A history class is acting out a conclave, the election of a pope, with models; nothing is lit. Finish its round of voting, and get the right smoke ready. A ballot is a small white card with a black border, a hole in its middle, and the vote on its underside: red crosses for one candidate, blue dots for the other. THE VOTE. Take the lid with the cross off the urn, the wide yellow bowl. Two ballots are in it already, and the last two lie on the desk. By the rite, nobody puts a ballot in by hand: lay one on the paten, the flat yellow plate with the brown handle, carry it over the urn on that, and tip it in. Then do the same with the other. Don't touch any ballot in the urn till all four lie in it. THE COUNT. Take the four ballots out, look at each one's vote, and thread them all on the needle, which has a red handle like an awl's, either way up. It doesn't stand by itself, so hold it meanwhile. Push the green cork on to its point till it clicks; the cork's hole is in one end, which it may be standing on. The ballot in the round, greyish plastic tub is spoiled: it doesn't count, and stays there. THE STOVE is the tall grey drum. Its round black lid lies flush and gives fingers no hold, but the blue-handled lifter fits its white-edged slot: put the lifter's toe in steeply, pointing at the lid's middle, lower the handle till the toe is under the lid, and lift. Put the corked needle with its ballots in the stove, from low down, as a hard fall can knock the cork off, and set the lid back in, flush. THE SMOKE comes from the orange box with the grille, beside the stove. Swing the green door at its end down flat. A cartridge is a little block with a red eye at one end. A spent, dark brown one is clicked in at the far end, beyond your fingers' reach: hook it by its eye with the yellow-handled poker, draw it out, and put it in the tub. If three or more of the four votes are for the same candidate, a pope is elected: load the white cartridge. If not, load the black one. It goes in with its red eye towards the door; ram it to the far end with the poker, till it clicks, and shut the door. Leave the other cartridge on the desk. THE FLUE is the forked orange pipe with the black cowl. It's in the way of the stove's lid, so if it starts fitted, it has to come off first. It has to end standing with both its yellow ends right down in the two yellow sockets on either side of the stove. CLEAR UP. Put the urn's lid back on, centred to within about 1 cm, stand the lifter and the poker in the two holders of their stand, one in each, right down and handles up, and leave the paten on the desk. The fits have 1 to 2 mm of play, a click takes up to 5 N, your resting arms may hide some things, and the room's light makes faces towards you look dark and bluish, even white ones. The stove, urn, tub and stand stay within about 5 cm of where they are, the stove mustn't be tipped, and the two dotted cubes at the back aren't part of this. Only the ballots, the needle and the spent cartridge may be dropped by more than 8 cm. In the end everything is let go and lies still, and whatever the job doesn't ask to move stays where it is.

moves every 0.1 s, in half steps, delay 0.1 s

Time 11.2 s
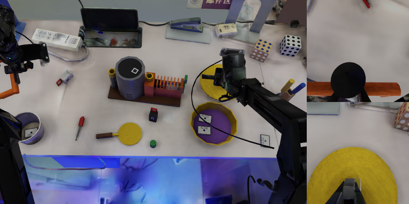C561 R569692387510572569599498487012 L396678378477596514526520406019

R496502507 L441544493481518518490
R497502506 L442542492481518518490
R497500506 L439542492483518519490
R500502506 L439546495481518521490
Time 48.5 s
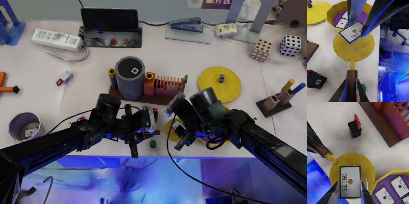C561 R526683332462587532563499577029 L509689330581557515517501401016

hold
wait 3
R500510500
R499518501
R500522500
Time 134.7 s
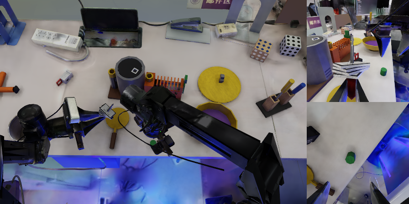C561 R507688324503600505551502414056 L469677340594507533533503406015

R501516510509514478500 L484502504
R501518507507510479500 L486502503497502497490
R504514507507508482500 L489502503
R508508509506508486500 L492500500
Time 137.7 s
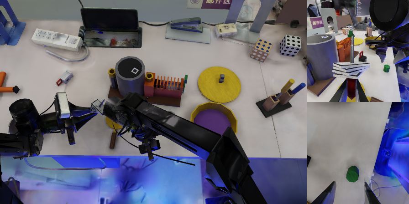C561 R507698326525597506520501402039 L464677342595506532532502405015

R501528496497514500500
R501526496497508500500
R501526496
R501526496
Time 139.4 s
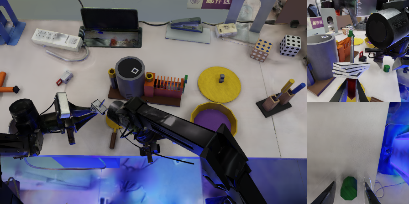C561 R508705326525597503514500401039 L464677342595506532532502405015

hold
R500500500500500500461
R500500500500500500461
R500500500500500500475
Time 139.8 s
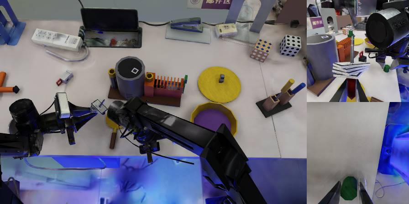C561 R508705326525597503514500401020 L464677342595506532532502405015

R500500500500500500481
R500500500500500500481
R500500500500500500481
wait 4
R500478500
R500456500
R499436501501498507490
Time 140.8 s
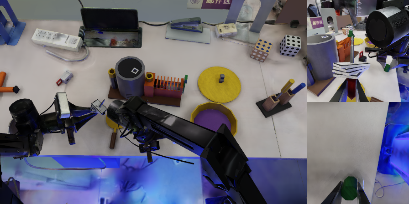C561 R508703326525597503514500401020 L464677342595506532532502405015

R497428503503496514490
R490418507507492524490
R487416510509490530490
R489438508507492524490
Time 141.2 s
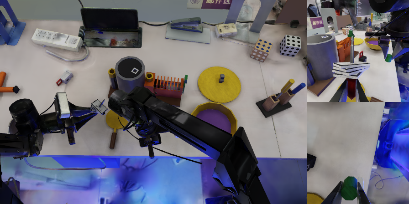C561 R506689327512599507516505401020 L464677342595506532532502405015

R487442510507490524490
R486434508508488528490
R487436510508490526490
R486434511508490528490 L517498495506502500490
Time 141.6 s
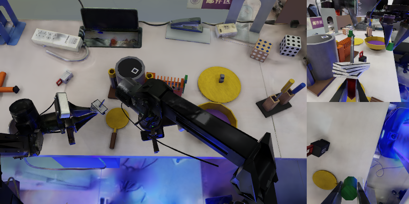C561 R505678329497599511520512403020 L464677342595506532532502405015

R484432510506490530490 L537496489510504502490
R484438510508490526490 L537494492510504502490
R484436510508490526490 L547492491513504502490
R483434508508490528490 L560492487517504503490
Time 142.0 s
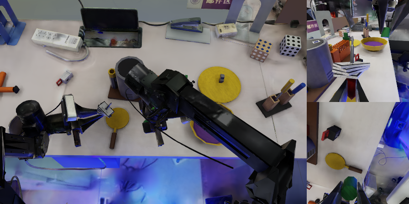C561 R503668330482597513522517404020 L471677340596505528528508404015

R484436510508492526490 L557494487515504505490
R487448510508492520490 L547492491514502503490
R489464505505494514490 L541492494514500503490
R490470504505494511490 L540492492514502503490
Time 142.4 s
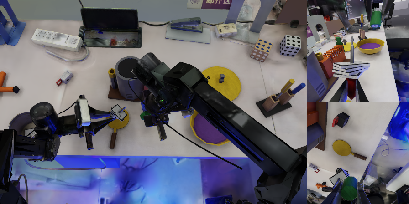C561 R501660331470594514523522405020 L482676337597505524523516404015

R491470505507496513490 L531492495513500502490
R491474505505496511490 L523492498510498502490
R494482506504498507490 L518492499510498502490
R494488503 L516494499508498500490
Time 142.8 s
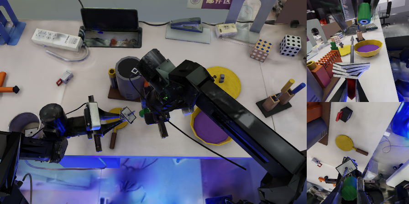C561 R501657332466593515523524406020 L487675336597504523521522405015

R494490503 L516496499507500502490
R496490501 L516496499507500502490
R496492501 L516496499
R496492501 L514496500506498500490
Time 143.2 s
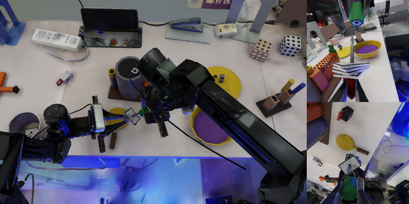C561 R501657332465592516523525406020 L490675335598505521520524405015

R496494501 L508496503
R499496501 L501494504
L499496504
L499498504
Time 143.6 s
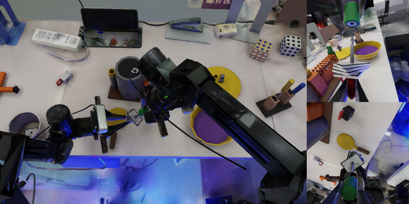C561 R500656332465592516524526406020 L491675335598504521519525405015

L500498503
hold
hold
hold
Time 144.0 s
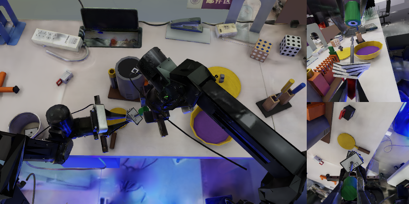C561 R500656332465592517524526406020 L491674335597504522520527406015

hold
R503504503
R503510506
R504510507
R504510507
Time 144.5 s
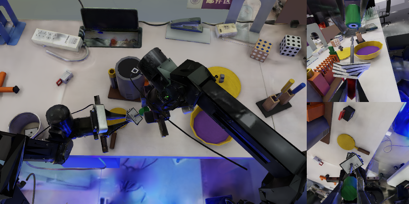C561 R501658333465592516524526406020 L491675335597504522521527406015

R505510509
R504508507
R503504503
hold
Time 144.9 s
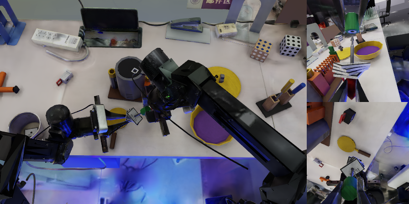C561 R501659334465592517524526406020 L491675335597504522521527406015

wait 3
R499502501
R496506501
R496508501
R494510500
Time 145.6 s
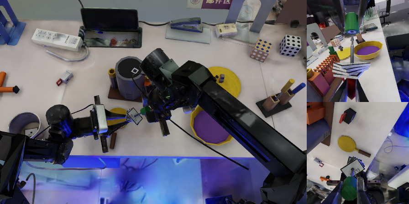C561 R501659334464592517524526406020 L491675335597504522521527406015

R494510500
R493510501
R494508500
R496506499
